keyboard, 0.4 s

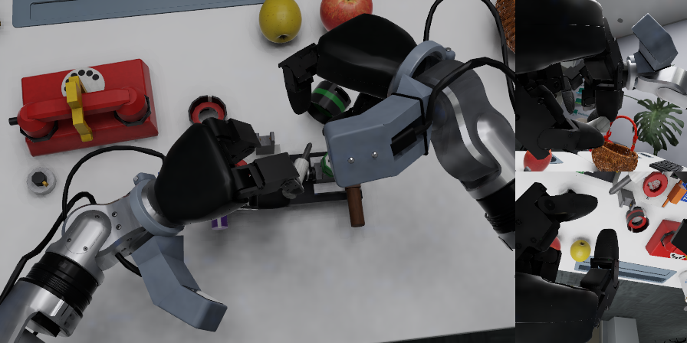R 61 594 276, -28 95 -14, -78 -14 62, 24, tips 5 67 127, 3 99 122, -41 42 60. L 32 598 197, 82 53 23, -52 85 -7, 13, tips 7 -73 117, 3 -100 123, -40 -49 61. Camera 776, 0 94 34, 100 0 0

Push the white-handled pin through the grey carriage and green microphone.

R> d21 f37 w2 k8 j1 z7 L> d19 f14 s6 i3 j11 x13
